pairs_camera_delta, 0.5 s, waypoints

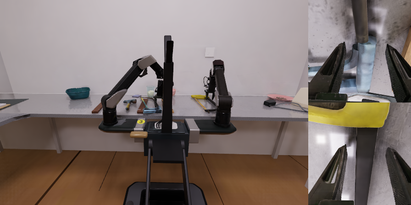R 507 -37 1300, -1 89 45, 100 1 1, 45. L 40 23 1098, -8 95 29, 100 6 8, 48. Camera 389, 0 -95 -31

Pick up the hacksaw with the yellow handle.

R: position x=-2 y=+1 z=+1 rotation rx=+0.0 ry=+0.1 rz=-0.3 grip=-45 | L: position x=-1 y=+11 z=+3 rotation rx=-0.2 ry=-0.1 rz=+0.2 grip=-43
